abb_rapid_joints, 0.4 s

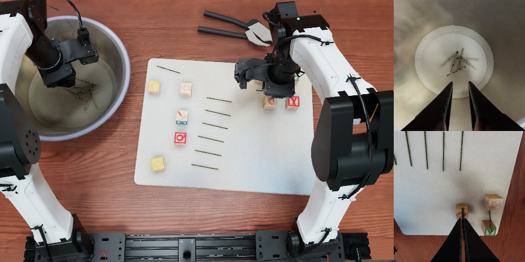R joints 8 115 88 -64 -1 -78, 370 -202 85, -2 1 -100, 100 -9 -2, 4. L joints 9 119 98 -68 3 71, 396 300 100, 1 -6 -100, -89 -46 2, 26. Camera 16 -7 856, 31 -1 -95, -1 -100 1
T_ROB_R: MoveAbsJ [8.0,114.8,88.2,-64.3,-1.1,-78.2], vmax, fine, tool0;
T_ROB_R: g_MoveTo 3.6;
T_ROB_L: MoveAbsJ [8.8,119.0,97.8,-68.4,3.1,71.3], vmax, fine, tool0;
T_ROB_L: g_MoveTo 26.3;

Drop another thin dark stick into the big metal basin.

T_ROB_R: MoveAbsJ [16.5,112.1,93.0,-64.4,-5.1,-67.7], vmax, fine, tool0;
T_ROB_R: g_MoveTo 2.1;
T_ROB_L: MoveAbsJ [11.3,115.4,99.5,-71.1,2.6,71.1], vmax, fine, tool0;
T_ROB_L: g_MoveTo 26.6;
